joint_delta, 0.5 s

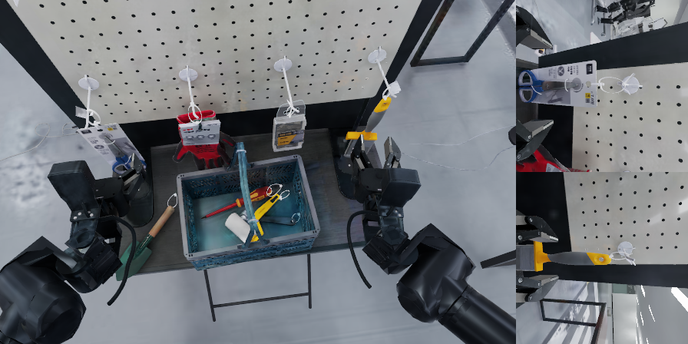R joints -5 -45 37 -104 -43 -8 -48, 535 -298 287, 97 -22 -9, -22 -98 -1, 48. L joints -12 41 -30 -114 54 24 45, 559 220 302, 95 5 -32, 5 -100 0, 94. Camera 213 -21 920, 42 -6 -91, -13 -99 0

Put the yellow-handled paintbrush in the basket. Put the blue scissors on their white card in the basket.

R470522497546495508528501 L467476488555482493473501
